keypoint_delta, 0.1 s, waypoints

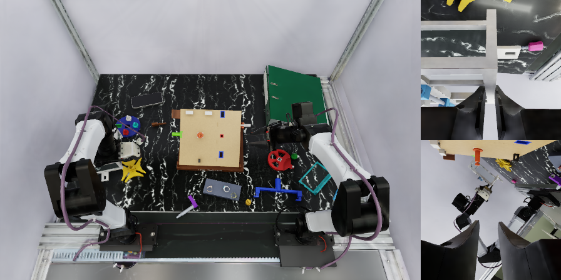R 128 758 454, -79 56 27, 17 62 -77, 24. L -405 848 408, -18 98 -6, 20 -3 -98, 12. Camera 968, -1 86 51, 100 1 0

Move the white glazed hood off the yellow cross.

R500500500500504496499498503 L458526497482498526493496504
